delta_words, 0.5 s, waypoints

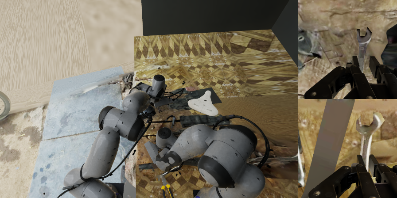R 67 1193 354, 1 100 0, -44 0 90, 17. L 46 1201 732, 0 100 0, -95 0 -30, 28. Camera 1214, -2 83 55, 100 2 0

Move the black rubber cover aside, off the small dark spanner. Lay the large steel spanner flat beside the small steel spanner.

R left 2 down 4 away 1 tipaway 0 close 17 L right 2 down 1 away 3 tipaway 0 open 1
